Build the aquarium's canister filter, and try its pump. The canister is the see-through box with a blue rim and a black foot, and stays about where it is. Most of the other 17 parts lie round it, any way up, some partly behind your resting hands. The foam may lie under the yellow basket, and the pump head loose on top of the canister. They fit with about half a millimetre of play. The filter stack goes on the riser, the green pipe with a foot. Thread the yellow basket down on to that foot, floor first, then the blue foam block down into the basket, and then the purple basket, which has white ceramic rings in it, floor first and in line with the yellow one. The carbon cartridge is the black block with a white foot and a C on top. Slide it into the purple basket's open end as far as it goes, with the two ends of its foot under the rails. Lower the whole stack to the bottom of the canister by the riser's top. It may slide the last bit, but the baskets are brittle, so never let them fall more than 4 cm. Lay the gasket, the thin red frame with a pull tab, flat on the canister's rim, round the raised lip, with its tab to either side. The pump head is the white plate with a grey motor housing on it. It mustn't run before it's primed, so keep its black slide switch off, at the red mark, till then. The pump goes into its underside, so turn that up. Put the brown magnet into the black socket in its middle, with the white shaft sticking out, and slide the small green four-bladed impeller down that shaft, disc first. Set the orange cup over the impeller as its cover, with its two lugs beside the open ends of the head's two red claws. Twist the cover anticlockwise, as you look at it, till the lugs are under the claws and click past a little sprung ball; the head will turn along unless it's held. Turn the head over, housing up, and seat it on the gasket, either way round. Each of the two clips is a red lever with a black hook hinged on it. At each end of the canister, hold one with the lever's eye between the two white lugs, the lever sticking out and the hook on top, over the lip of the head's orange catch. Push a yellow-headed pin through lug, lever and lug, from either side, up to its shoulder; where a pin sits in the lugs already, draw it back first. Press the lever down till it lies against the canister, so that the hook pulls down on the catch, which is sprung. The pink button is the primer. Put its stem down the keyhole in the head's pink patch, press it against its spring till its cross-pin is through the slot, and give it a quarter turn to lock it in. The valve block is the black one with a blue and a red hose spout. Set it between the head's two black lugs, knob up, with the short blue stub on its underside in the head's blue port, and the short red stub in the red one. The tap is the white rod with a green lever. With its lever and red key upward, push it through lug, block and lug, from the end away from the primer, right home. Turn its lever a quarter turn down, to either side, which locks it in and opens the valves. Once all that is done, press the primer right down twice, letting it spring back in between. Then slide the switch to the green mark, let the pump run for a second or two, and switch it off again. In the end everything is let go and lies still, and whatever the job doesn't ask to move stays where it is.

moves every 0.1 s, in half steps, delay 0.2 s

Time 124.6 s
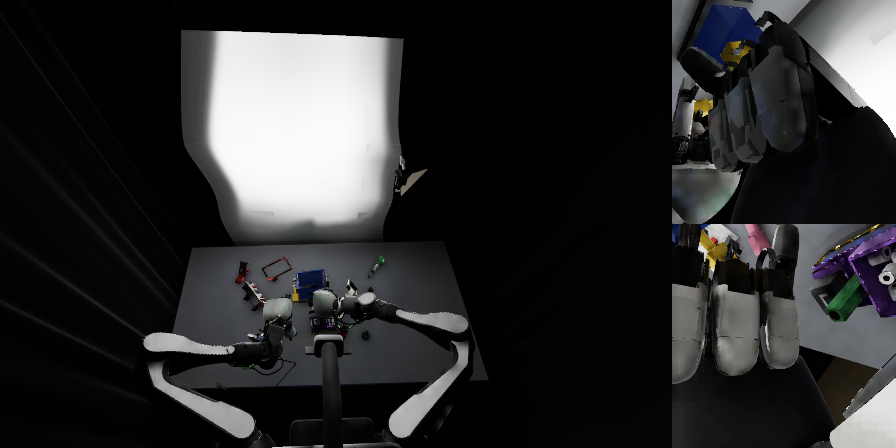C552 R502778374504598519600498491090 L466771351567573516479498598036

R497514498506474502500
R494510501509468504500
R500512497503478502500
R504512495498492499500
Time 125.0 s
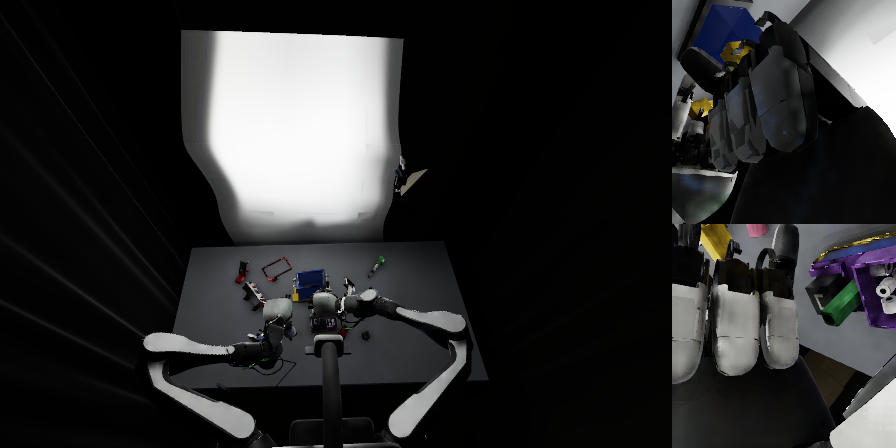C552 R500778375498596526600500510090 L466771351567573516479498598036

R504512495
R503510492
R502510494
R504510495
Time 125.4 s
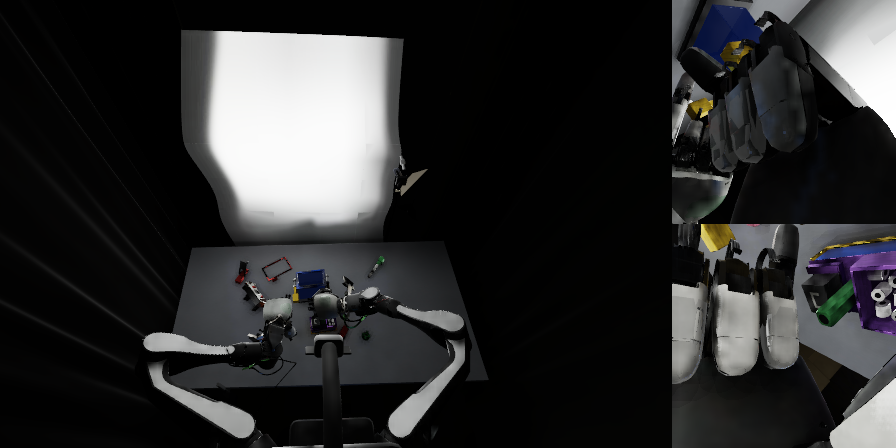C552 R500778375495596528599501516090 L466771351567573516479498598036

R504508495
R502506497
R501504498
hold
hold
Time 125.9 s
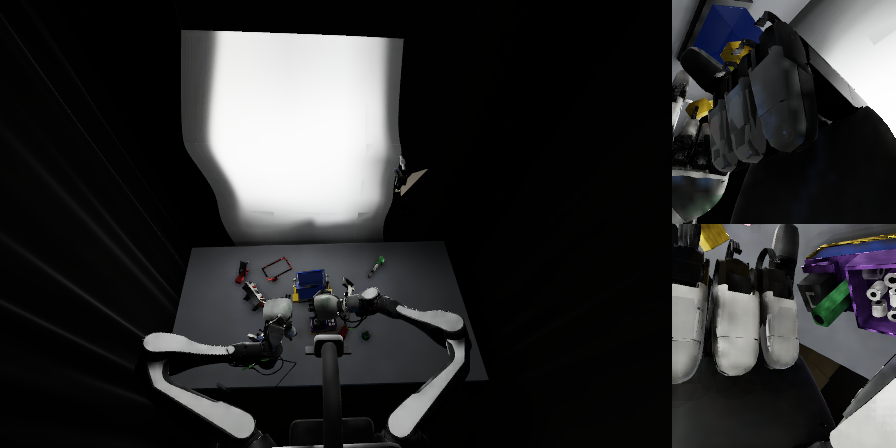C552 R500780375496596527599500516090 L466771351567573516479498598036

hold
hold
R495488484493500500460
R489478469483500500460
R479466451478500499460
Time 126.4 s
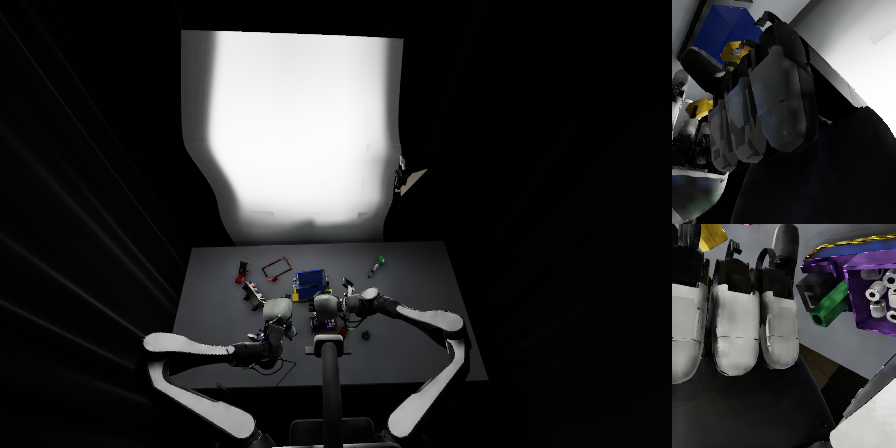C552 R500780374496597525599500516086 L466771351567573516479498598036

R472456451477500500467
R477462465486498502479
R478472473489498502490
R482482474487498500500
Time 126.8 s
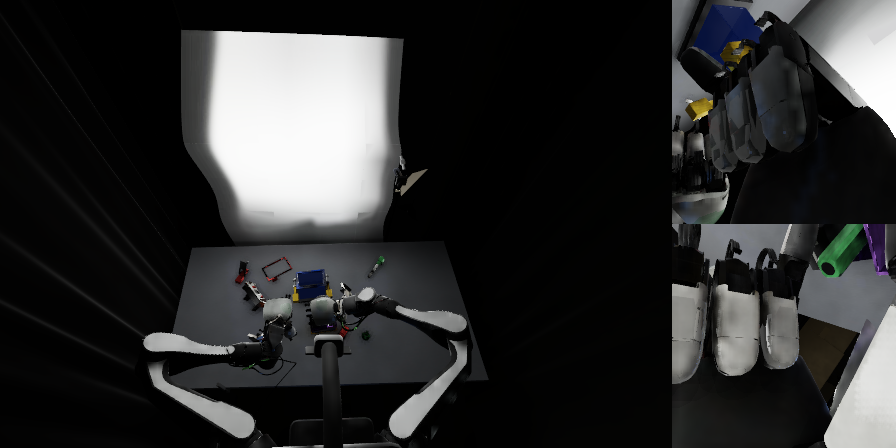C552 R497776363499600507599500515035 L466771351567573516479498598036

R481484475490498500500
R485486484
R488494496
R493502502
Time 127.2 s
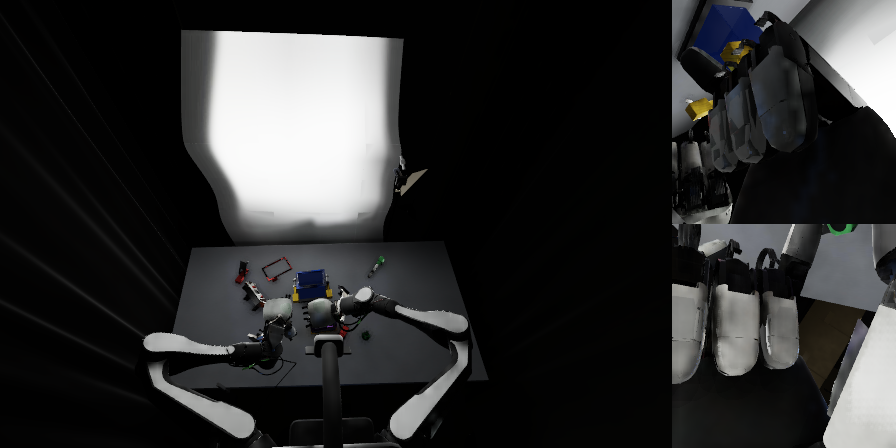C552 R496775359500600499599500515034 L466771351567573516479498598036

R496510505
R499512504
R502516501
R502516501
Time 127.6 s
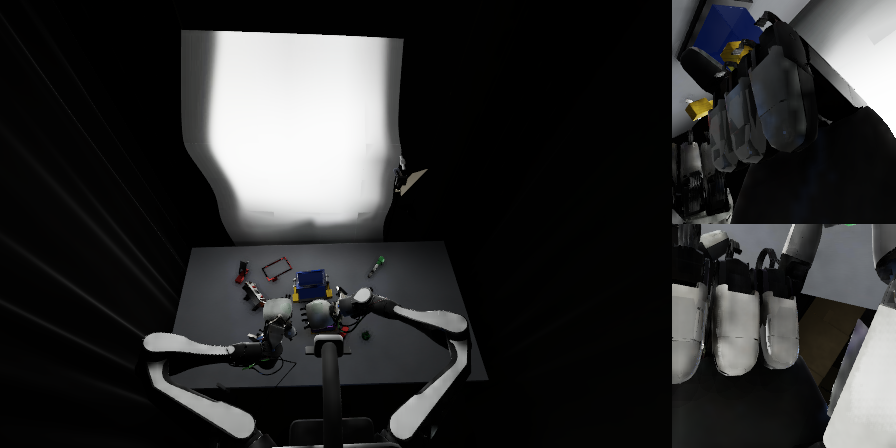C552 R495776359499600500599501516034 L466771351567573516479498598036

R502514501
R502508501498502499467
R502502501498502499467
R499500502500502500480
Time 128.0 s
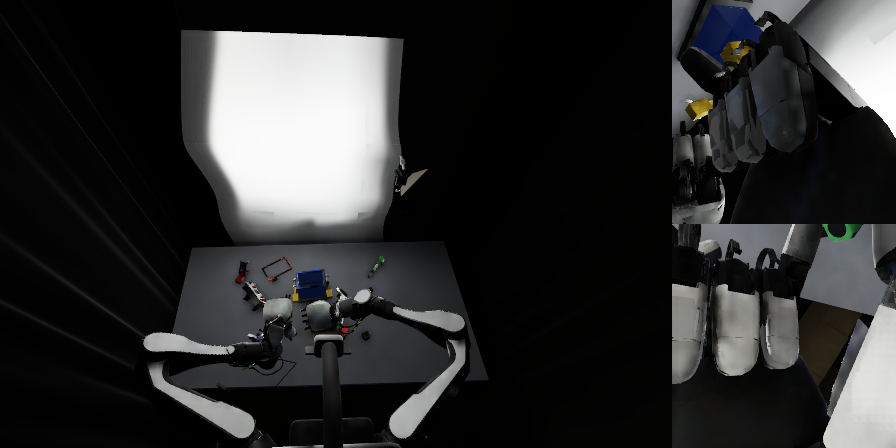C552 R495778359499600500599501516028 L466771351567573516479498598036

R498498503500500500489
R500498503500500500489
R500498503500500500489
hold
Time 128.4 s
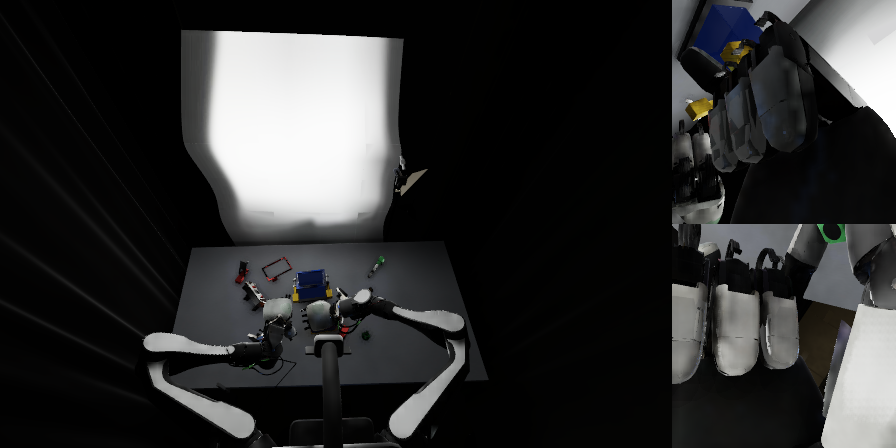C552 R495779359499600499599501516015 L466771351567573516479498598036

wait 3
R500472500 L490474500
R498446499 L483448500501500498500
R493422502 L485446524506502495540
R491408506502498507490 L486460545508504493540
R491412506502498507490 L494472551508506493540
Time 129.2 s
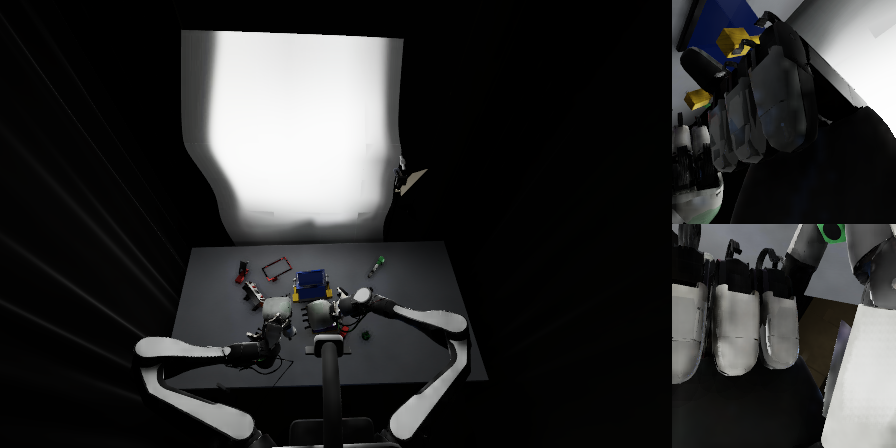C552 R496773358502600498599498515015 L465765351568571515481498598044

R494418508504498505490 L499482564507508490535
R492422511 L504492574507512490525
R492426511 L506494575506512492516
R487436523 L506498575505516494510
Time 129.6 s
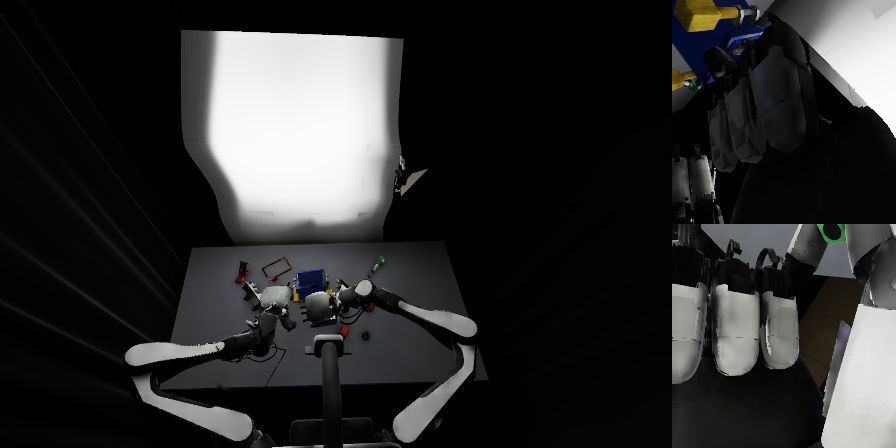C552 R495761359501600497599500515015 L466762360573567513487495599080

R485446534502500504490 L508502576503520492507
R483450540 L505506579502520494505
R484464531 L502504554502512497500
R479470537 L499504554500514497500
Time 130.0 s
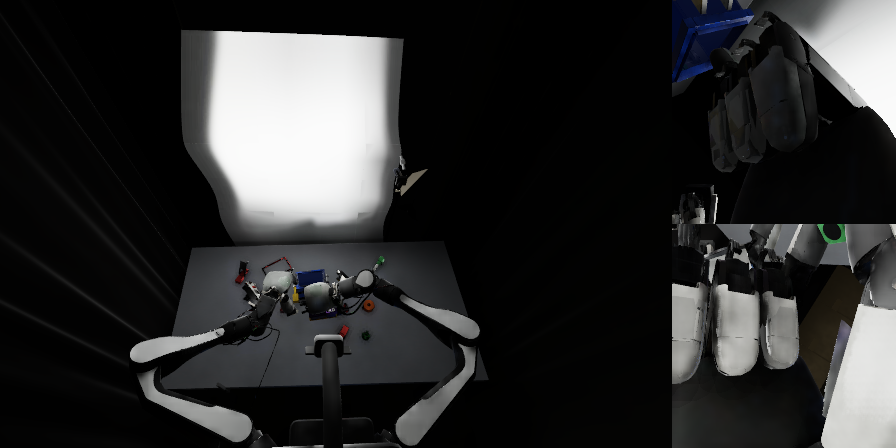C552 R495751363500600497599500515015 L467762374577563506498493600089

R476474552502500501490 L495504566500522497500
R472470564 L493504575498524496500
R467470570 L477506570496522499500
R466472572 L473508562493524500500
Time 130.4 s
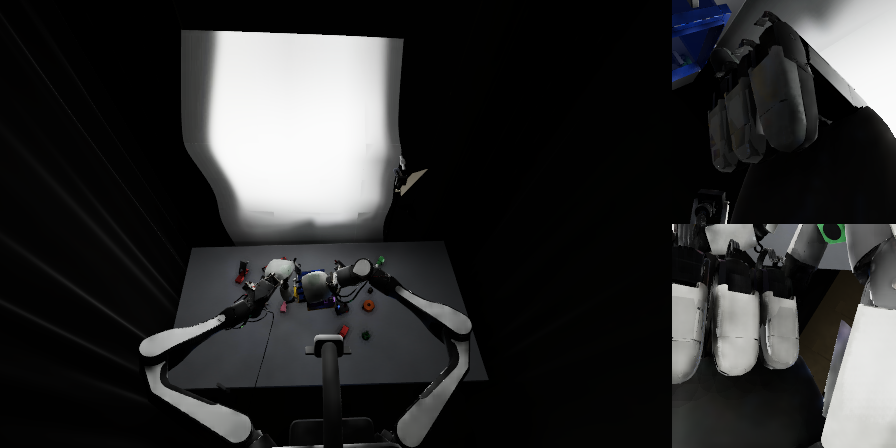C552 R492747371501600498599500514015 L467763385579561496510493599089

R465476566 L475506553493524500500
R462476567502500504490 L466510542489522502500
R461478568 L460514533483524502500
R466480555 L462516524488520506500
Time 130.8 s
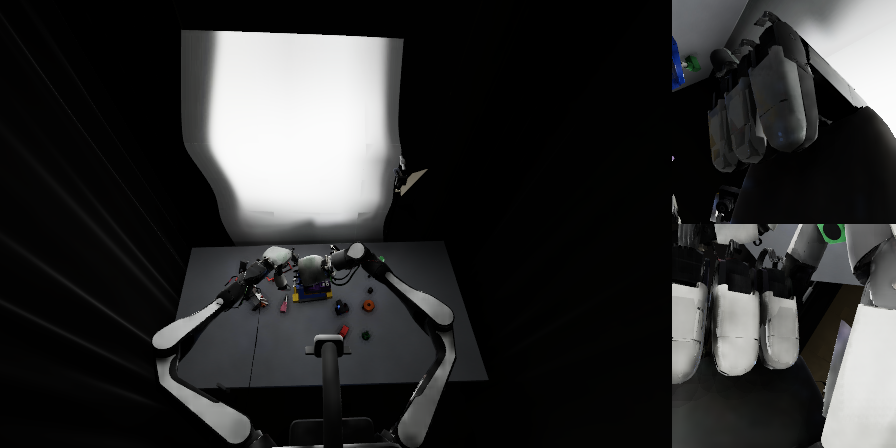C552 R488744384501600499599499513015 L462764396578559481525498597089

R473508535499502504490 L465528513485514506500
R480532520 L467538500478514506500
R488532509 L484532495485512504500
R496524499 L499530494493506502500
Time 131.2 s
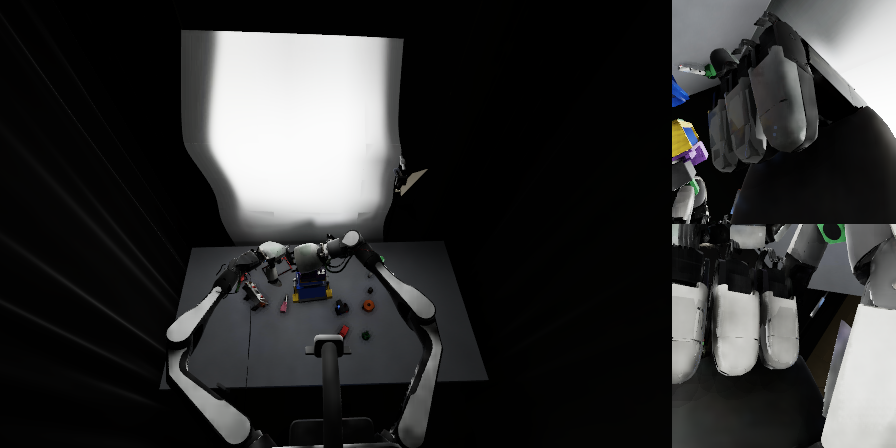C552 R484743394499600500599501512015 L455768400573559466536509593089

R495504496 L512530491
R495496496 L518532489
R497496498 L517526490
R497498498 L513518492
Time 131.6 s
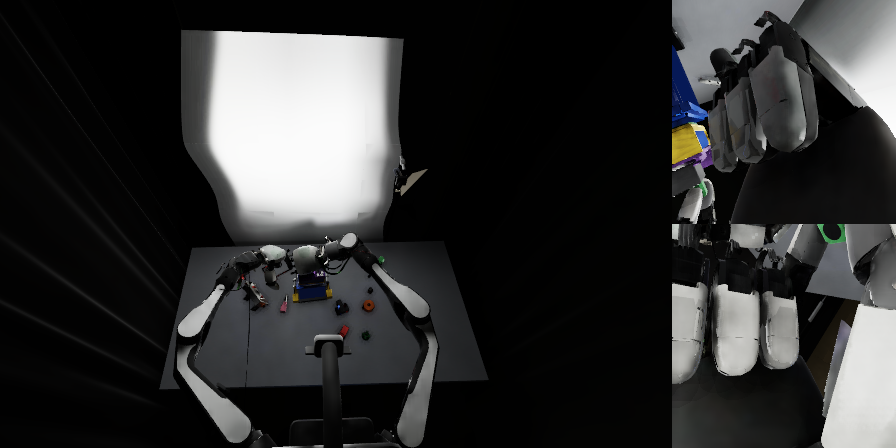C552 R484748395500600499599500512015 L453774398571559460539514591089

L509514494
L506514495499500502500
L508514496
L508514496
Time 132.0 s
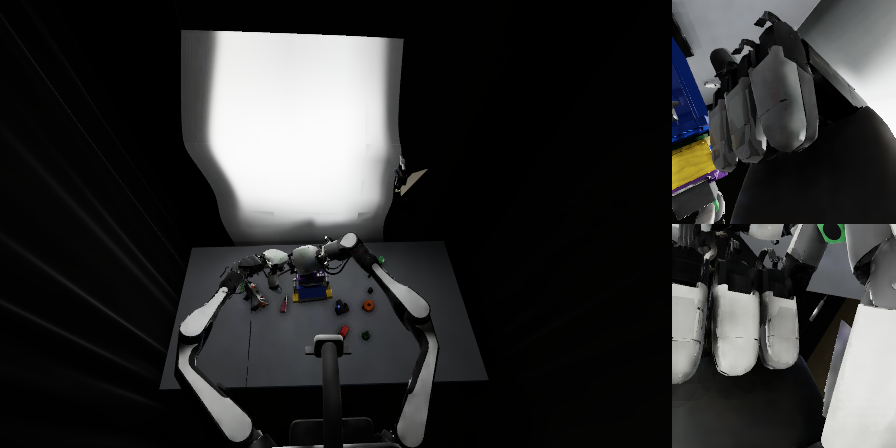C552 R483747394499600499599501512015 L456778397571558460539515591089

L508514496
L505508496
L503502500
hold
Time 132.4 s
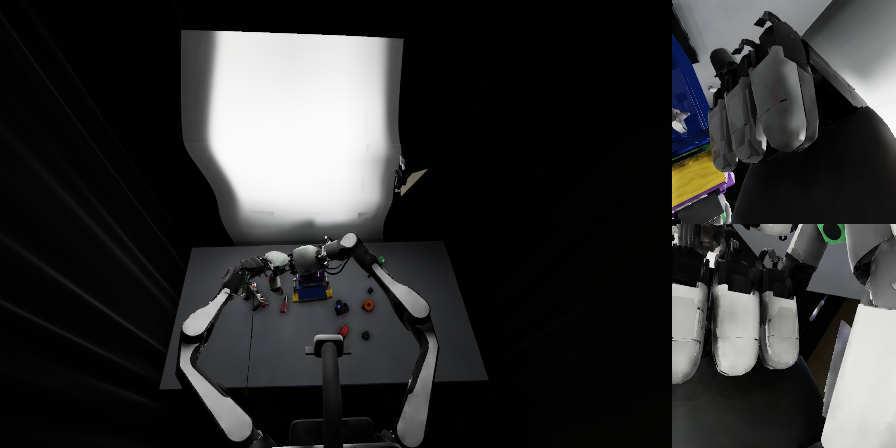C552 R483747394499600499599501512015 L457781396570559459539515591089

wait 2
R502506501502498501490
R504512501503496502490
R506512499
R507516498
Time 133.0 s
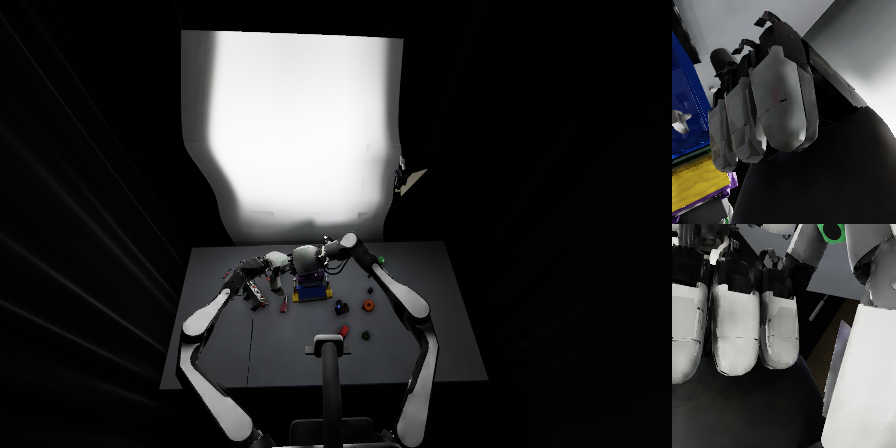C552 R482747395498600500599502514015 L457781396570559459540515591089

R503516500
R498518499
R498518499
R500512500
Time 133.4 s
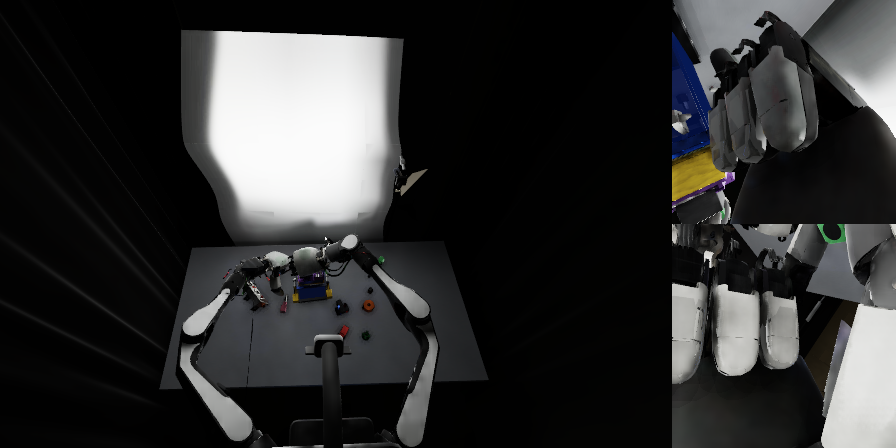C552 R483749394497600501599503515015 L457781396570559459539515591089

R500506500
hold
hold
hold
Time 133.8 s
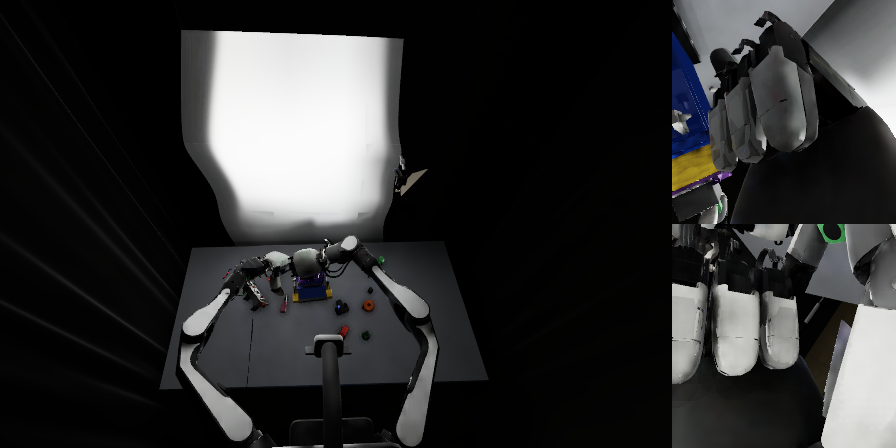C552 R483751394497600500599502514015 L457781396570559459539515591089

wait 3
R500512500
R500524500
R500544500
R500552500
R501540498
R501534498
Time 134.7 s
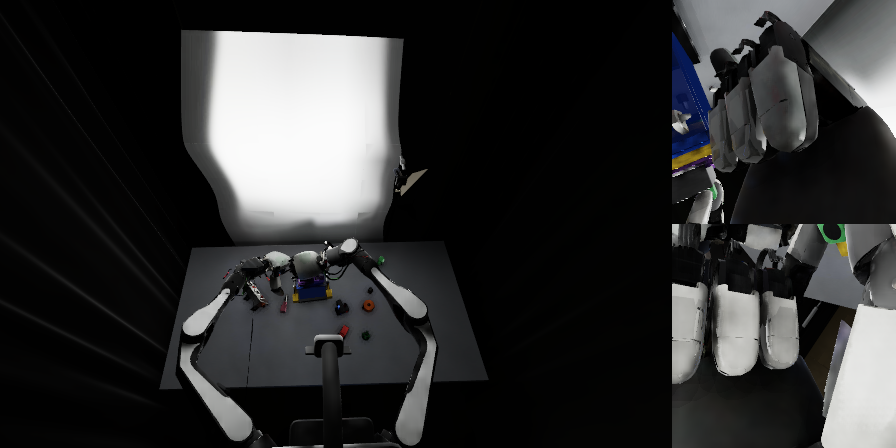C552 R483756394497600501599503514015 L457781396570559459539515591089

R500530500
R501532498
R501528498
R501518498
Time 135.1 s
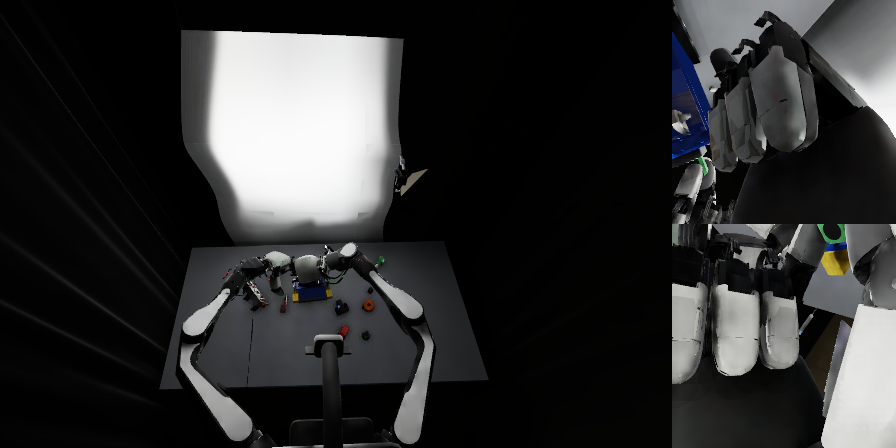C552 R483763394497600500599503514015 L457781396570559459539515591089

R500514500
R500514500
R500518500
R501518498
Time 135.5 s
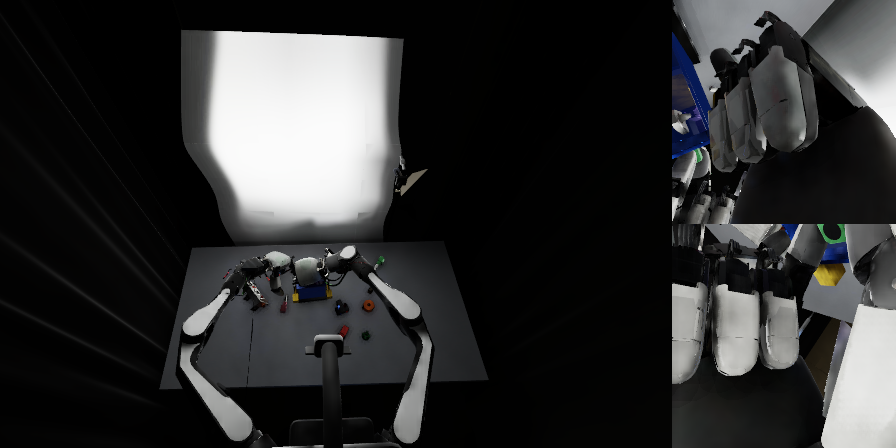C552 R483766394497600500599503514015 L457781396570559459539515591089

R501514498
R500508500
hold
hold
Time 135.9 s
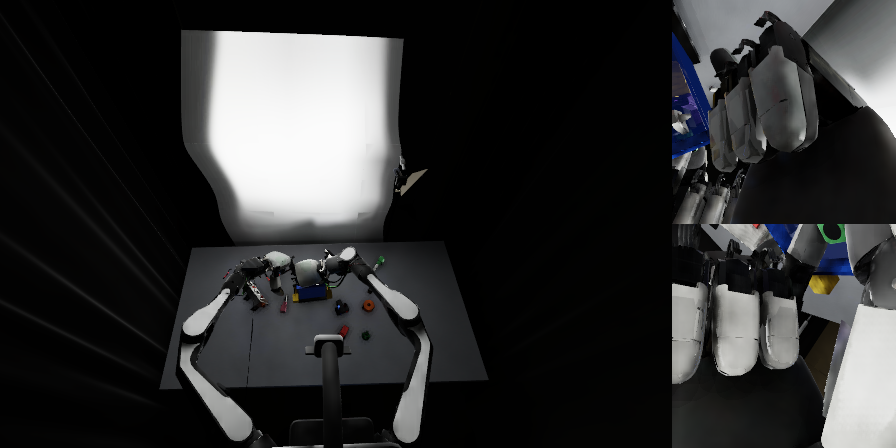C552 R483769394497600500599502514015 L457781396570559459539515591089

hold
hold
R500498500500500500514
R500498500500502500514
R500500500500500500510
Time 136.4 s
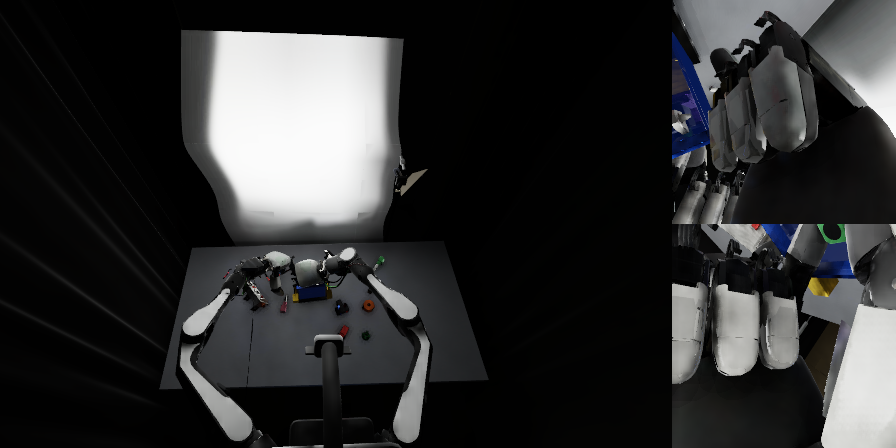C552 R483769394498600500599502514015 L457781396570559459539515591089

R500500500500500500506
R501500498500500500505
R503500500500500500505
R500500500500500500505
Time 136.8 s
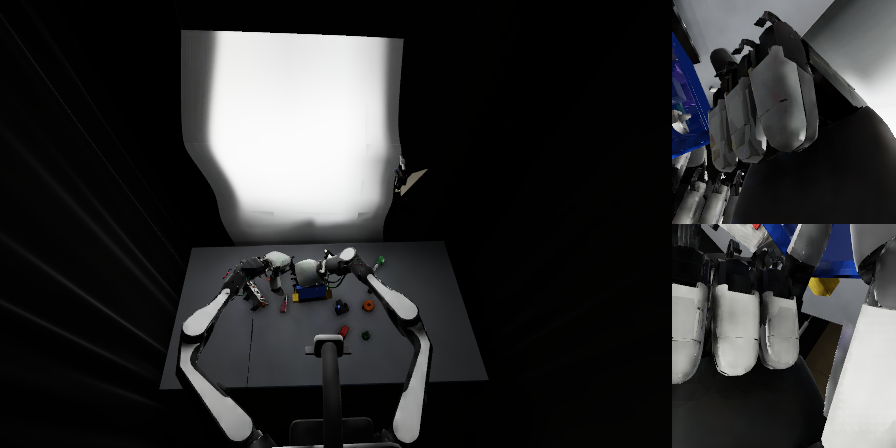C552 R483769394497600500599503514018 L457781396570559459539515591089

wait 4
R500480500 L494484501503500500460
R499462502 L488466503506500499460
R499438504 L461480508509496514465
R498416506 L432502516509492527482
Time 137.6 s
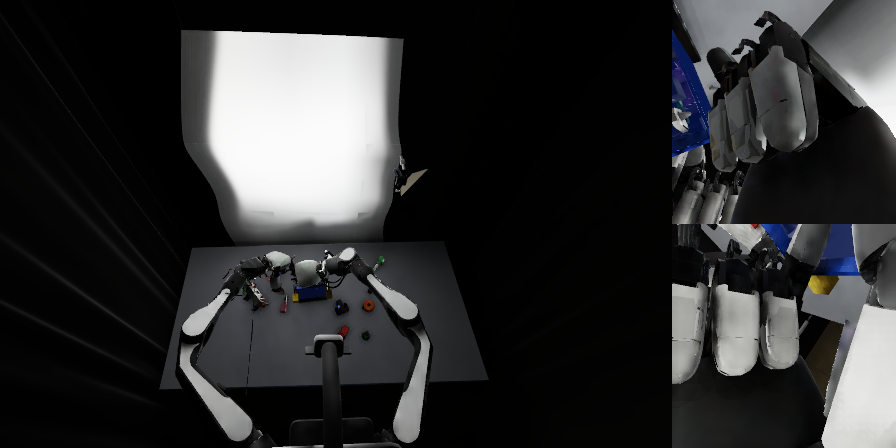C552 R483769394498600499599502514019 L457779396570559459540515590073

R498438506 L417520520513492535493
R498468506 L417522520513492535500
R500492503 L444514511509494524500
L445510516512496527500
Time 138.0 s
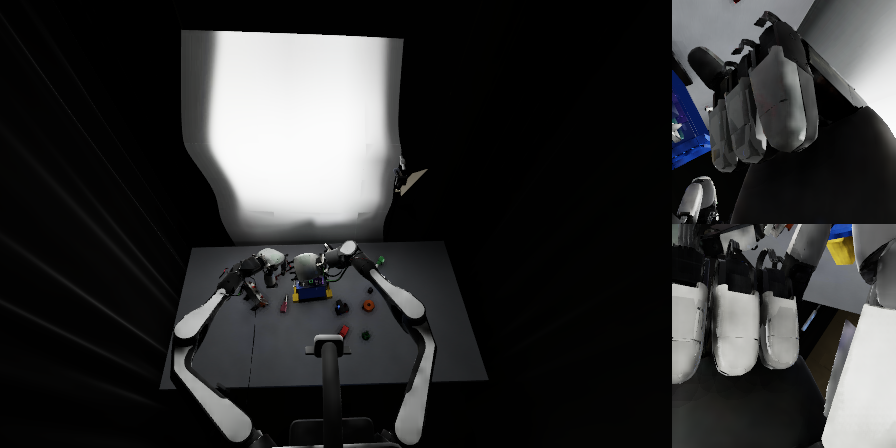C552 R483758395497600500599503513019 L445780399560573468532514594047

L437506523515496529500
L448504519513498522500
L445498523516500525500
L440492530519500527500
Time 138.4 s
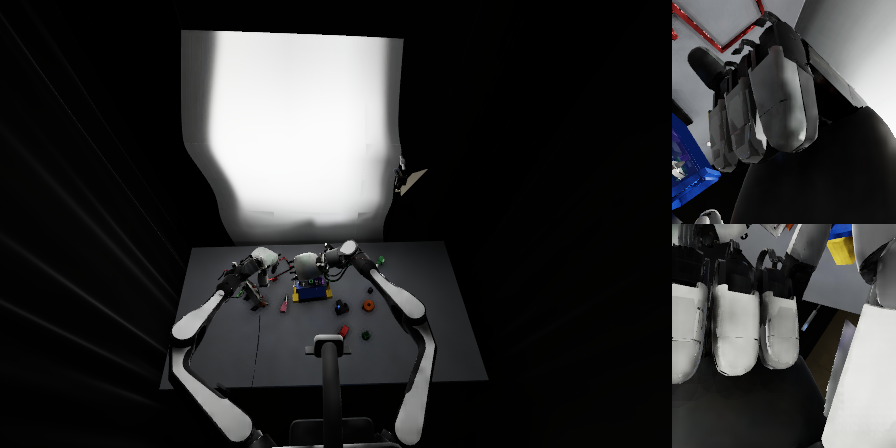C552 R483758394497600500599503514019 L437781402550583475528512595047

L436484534526502532500
L438478536527502531500
L448474536527506531500
L458472536528510529500
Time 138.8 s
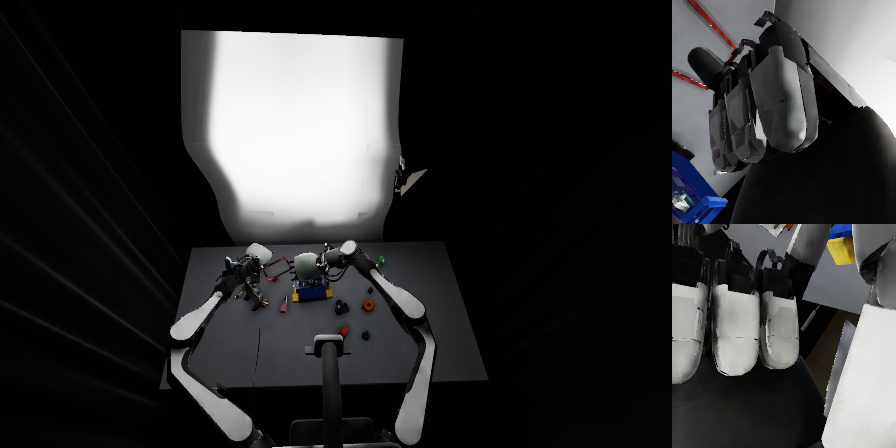C552 R483758394497600500599503514019 L427780408533593487527504596047

L471474535528514526500
L476476535528518526500
L482476534527526533500
L491476531527530533500
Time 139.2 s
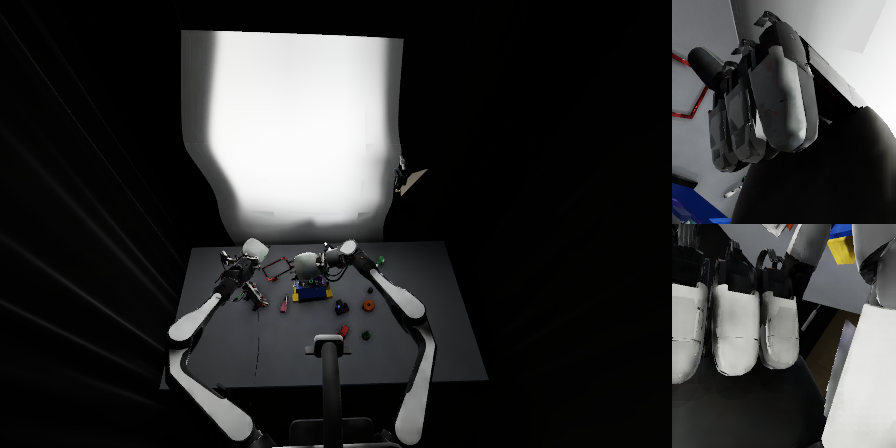C552 R483758395497600500599503514019 L420774415517599504534491594047

L506482525524530528500
L518490519519530525500
L530496510514534521500
L534500505513536520500
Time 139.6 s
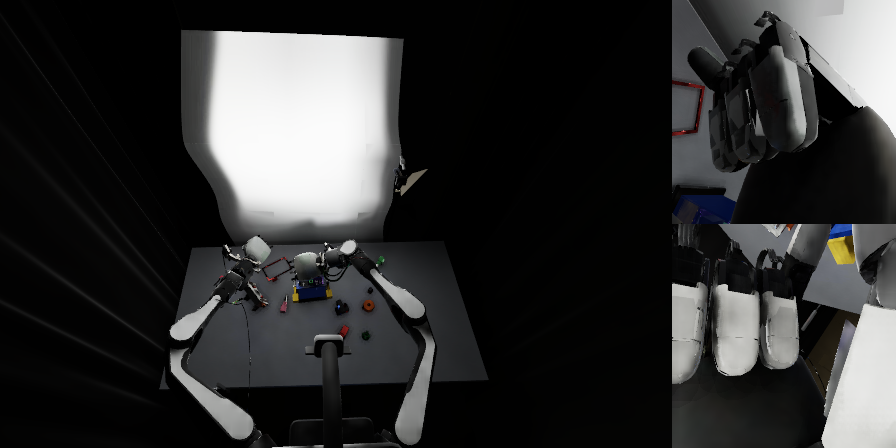C552 R483758395497600500599503514019 L421771420500598518553484583047

L536508499511536521500
L536514492507536520500
L539524485501536518500
L538528483501536518500
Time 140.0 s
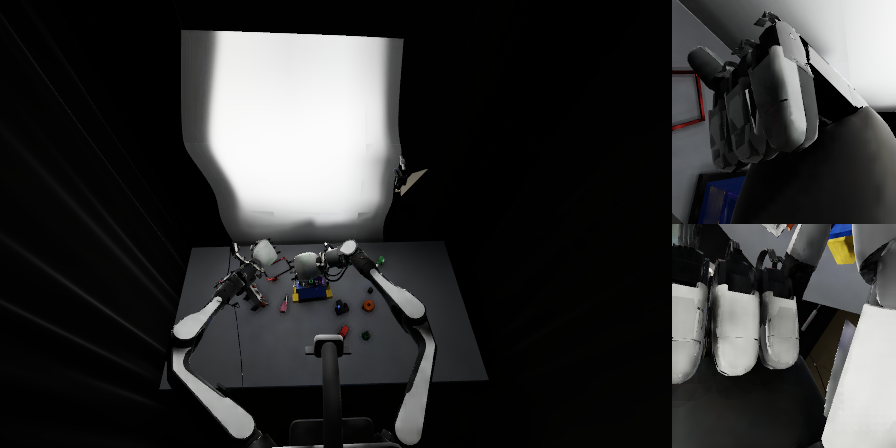C552 R483758395497600500599503514019 L427771420494597525571486569047

L523520490500522513500
L510526493498510509500
L502530497498504506500
L501532498496502505500
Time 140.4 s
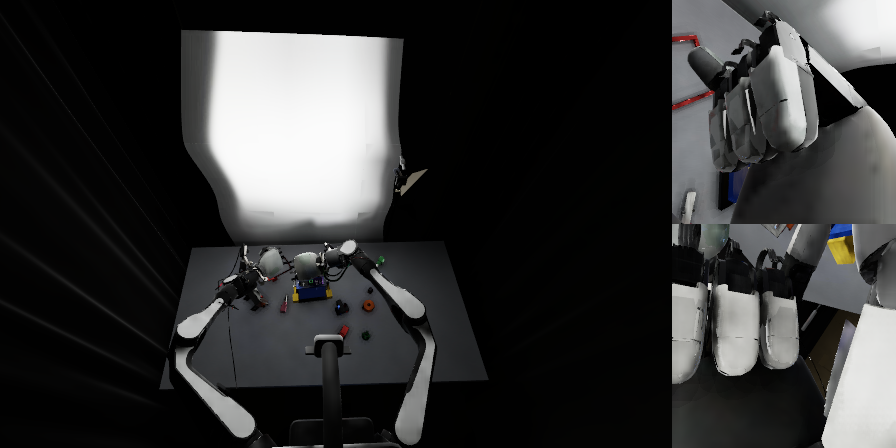C552 R483758395497600500599503514019 L433776417490596526583494555047

L504528498
L506522499498502503500
L504520498
L501518498498502503500
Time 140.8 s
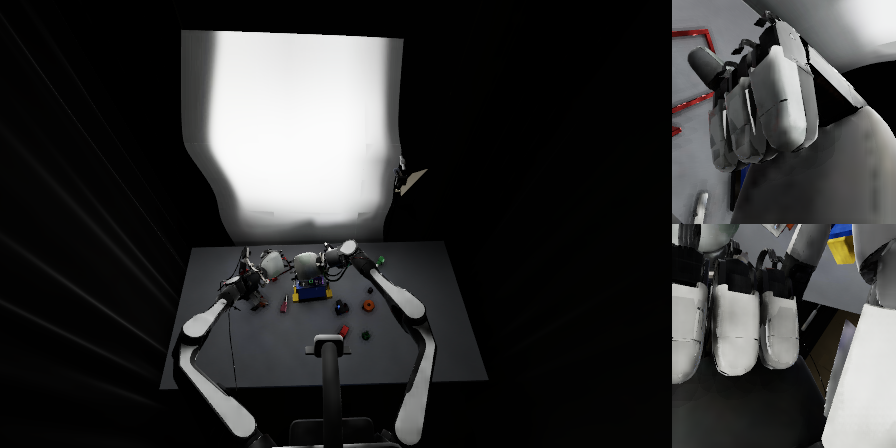C552 R483758395497600500599503514019 L433781417488596525584497554047

L501518498
L501516498499502504500
L501512498
L501506498
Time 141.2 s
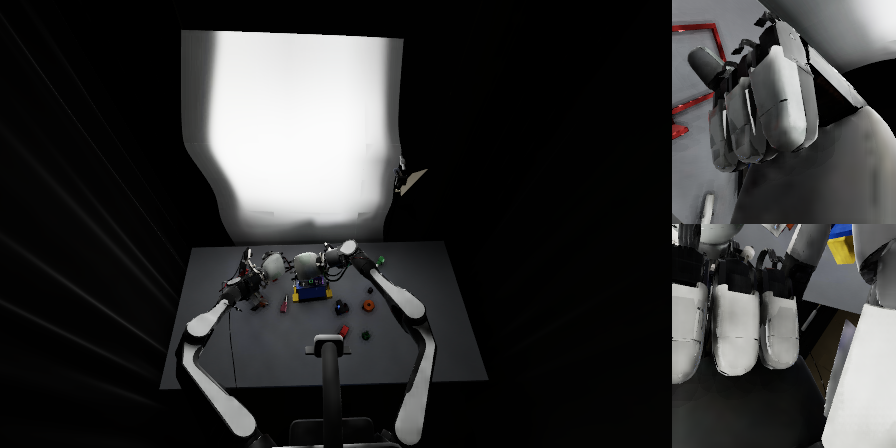C552 R483758395497600500599503514019 L433784417487596524585498553047

hold
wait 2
L510502490492500497492
L520502480484500491492
L527502471480498487494
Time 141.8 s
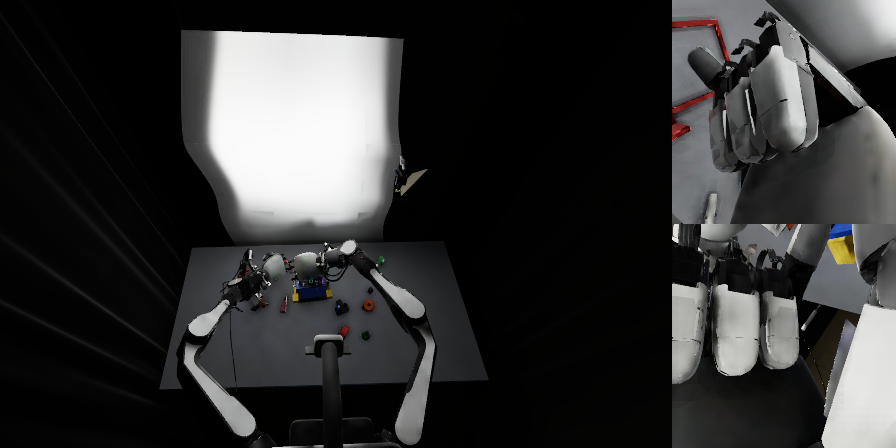C552 R483758394497600500599503514019 L434785416487597522585499553046

L528502466475498486500
L514502478483500492500
L508504486490502497500
L509510482488498493500
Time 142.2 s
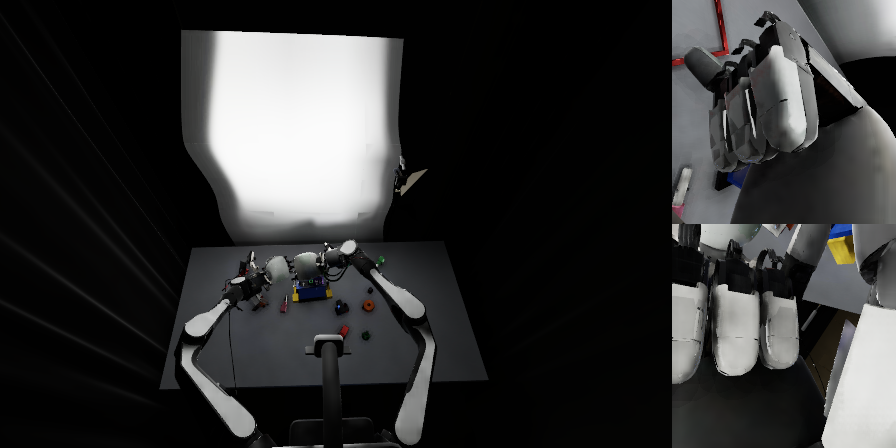C552 R483758394497600500599503514019 L439787410496600507584500554041

L512510481488500493500
L507504490492500497500
L502508497
L499512502
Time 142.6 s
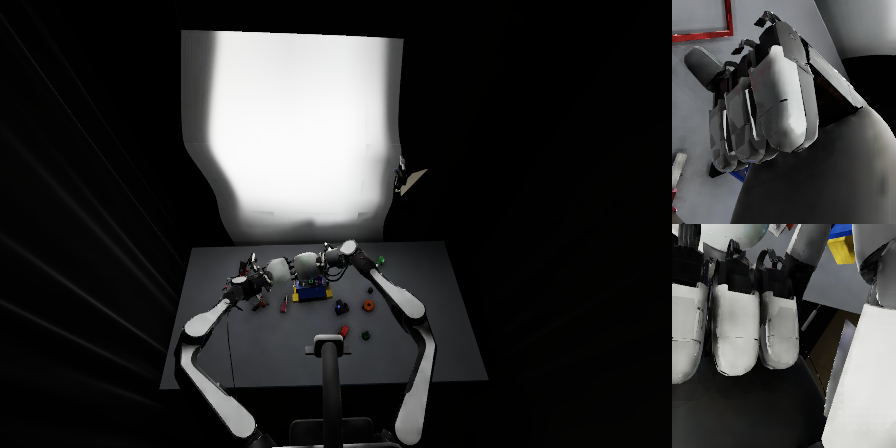C552 R483758394497600500599503514019 L441789407500600498584501555041

L500516500
L498518499
L498516499
L500516500
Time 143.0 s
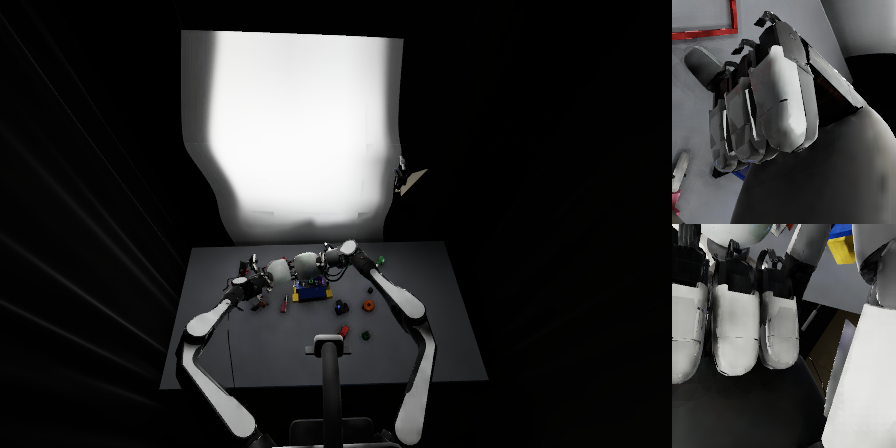C552 R483758394497600500599503514019 L441791407500600498584501555040

L500512500
L502506501500498500461
L502502501500498500461
L501500498500500500475
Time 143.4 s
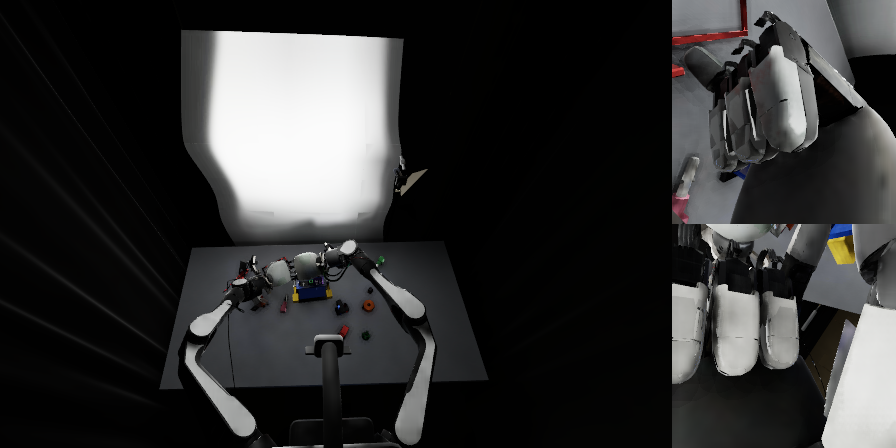C552 R483758395497600500599503514019 L441794407500600498584501555027

L500500500500500500484
L499500502500500500484
L500500500500500500484
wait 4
R508506513498508499540 L502470501
R515510529496514499540 L506440502502500497490
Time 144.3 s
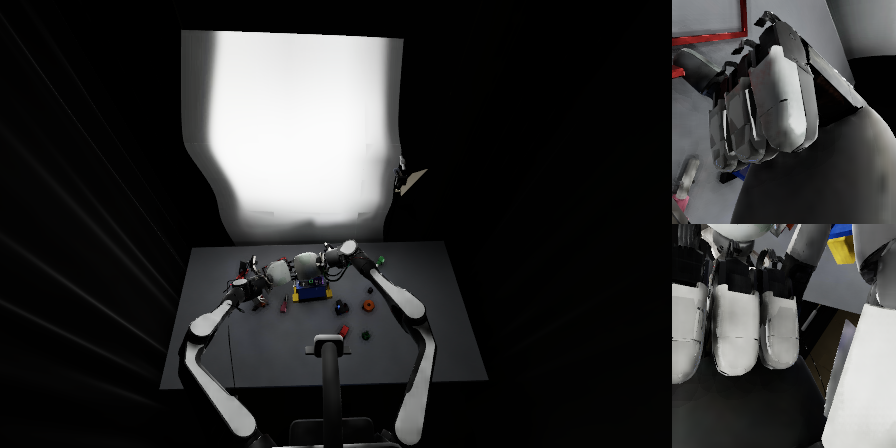C552 R483758395497600500599503514019 L441794407500600499584501555020

R523512543494520498540 L501418506506502495490
R529512547494524498540 L492414504509500492490
R529512547495522496540 L485418504509500494490
R531514551494524498533 L492420494509502494490
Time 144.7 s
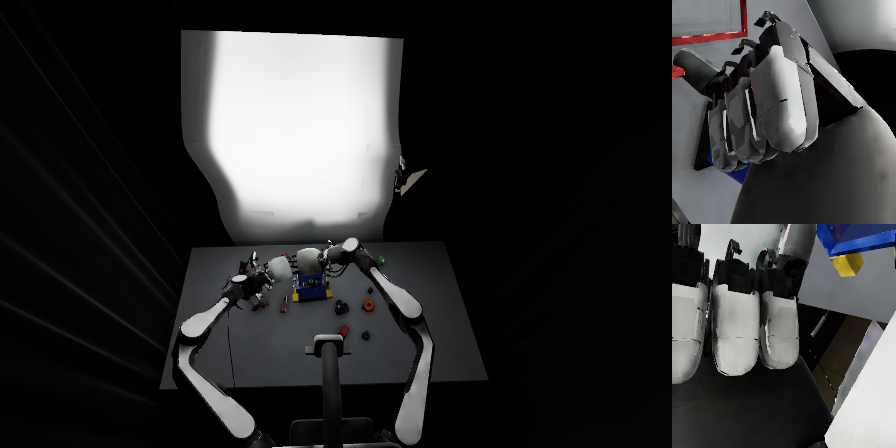C552 R487758401498600498600502502059 L443782407504600500584496554020

R532516554492526497522 L501420486510504493490
R526516545492524497514 L503438482508504493490
R511514521497512498509 L511452468502508494490
R500512503498502499506 L522462451500512497490
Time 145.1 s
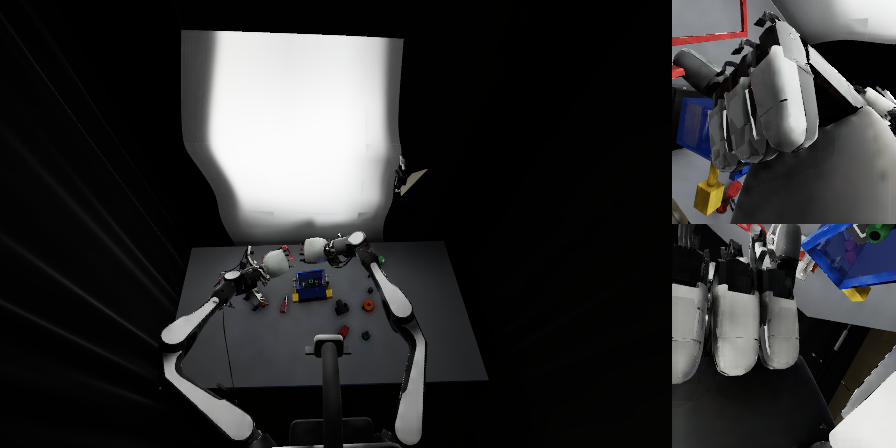C552 R492758410498600495599501488085 L444769405508600505585490552020

R498512493498498499505 L524470455500512497490
R498512493 L526478449498514499490
R501512496 L529484442496516502490
R502512497 L531486436496518502490
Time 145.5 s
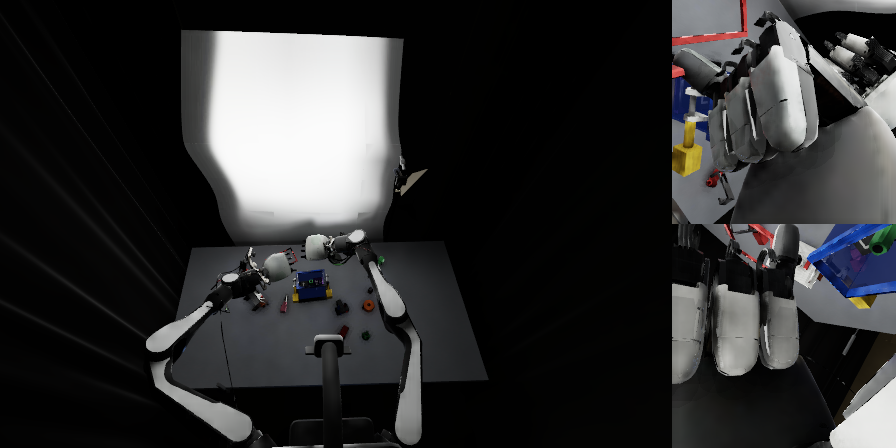C552 R493759412498600494599501485089 L449763398512599504588488546020

R502510497 L537486435498520503490
R501506498 L537488435496518502490
L536488439498518503490
L544486448499520504490
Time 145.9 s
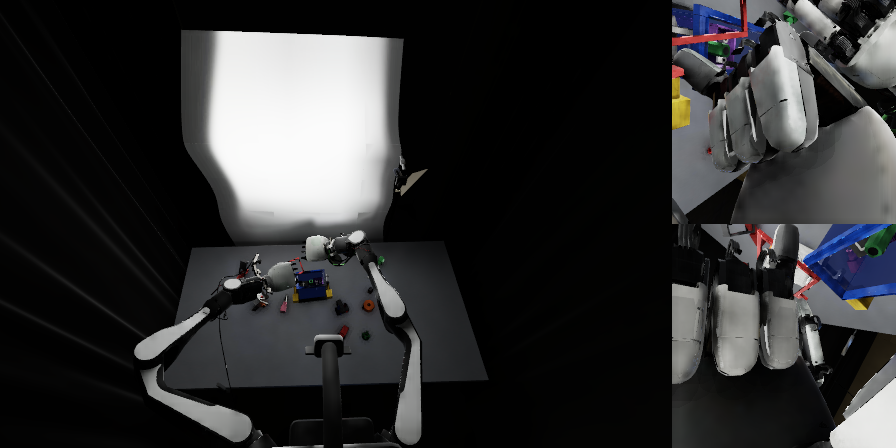C552 R493760412499600493599500485089 L456761386511599499593490536020

L554484458502522507490
L542488474504518505490
L537488498505514506490
L538488513505510506490
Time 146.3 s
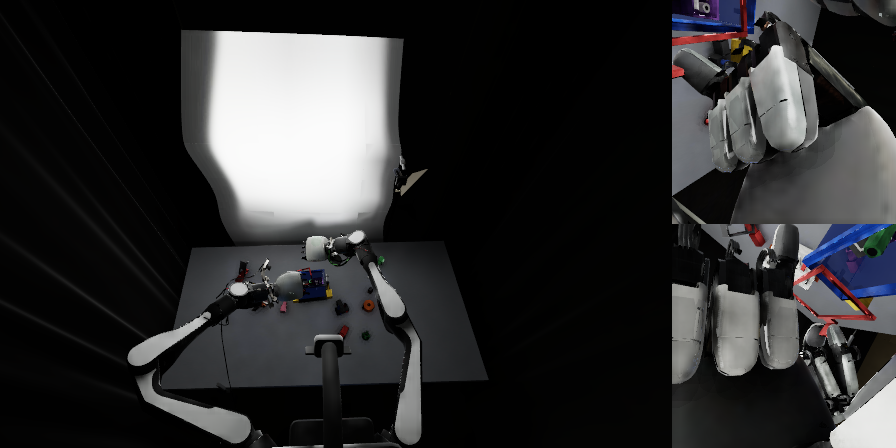C552 R493760411499600493599500485089 L464759376508600496597493524020

L540486520510512507490
L535490517508510506490
L523502513504506505490
L516512509502504504490
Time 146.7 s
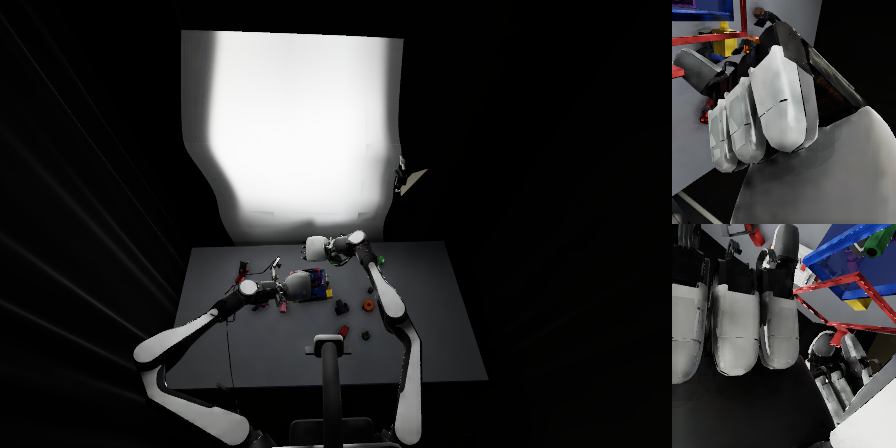C552 R493760411499600493599500485089 L471757378504600499599496517020

L510516507
L506516505499502504490
L506514505
L508514506
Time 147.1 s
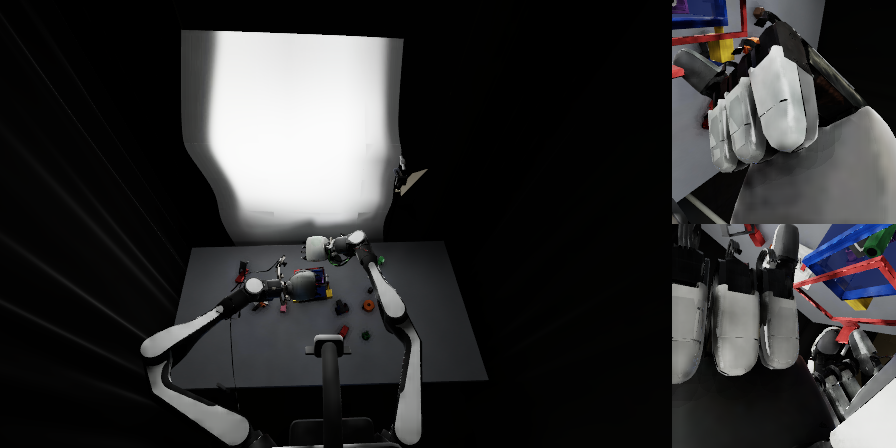C552 R493760411499600493599500485089 L474758379502600500599498514020

L506514505500502503490
L503508502
hold
hold
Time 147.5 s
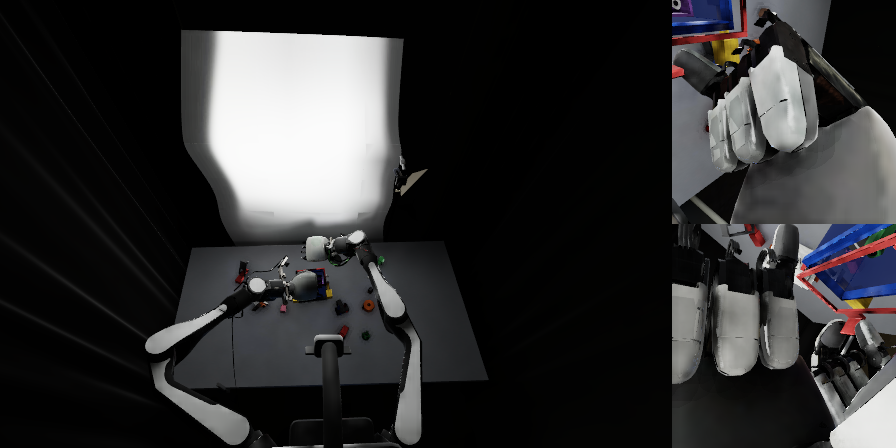C552 R493760411499600493599500485089 L475761380500600500599500513020

hold
L500498503498498499490
L499494504
L498500506498496499490
L498506506
